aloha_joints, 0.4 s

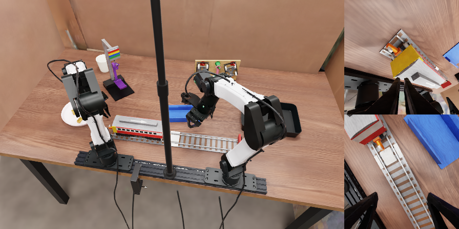R joints 34 75 56 -62 -13 -27, 188 -83 131, 5 28 -96, 88 -46 -9, 70. L joints 35 81 55 -81 20 -7, 163 298 121, -1 -43 -90, 72 -63 29, 5. Camera -472 -96 919, 65 11 -75, 17 -99 0
[0.607, 1.406, 0.968, -1.413, 0.344, -0.127, 0.06, 0.592, 1.303, 0.974, -1.081, -0.221, -0.477, 0.78]

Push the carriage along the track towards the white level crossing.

[0.606, 1.406, 0.968, -1.413, 0.345, -0.127, 0.04, 0.403, 1.302, 1.062, -1.223, -0.144, -0.297, 0.78]
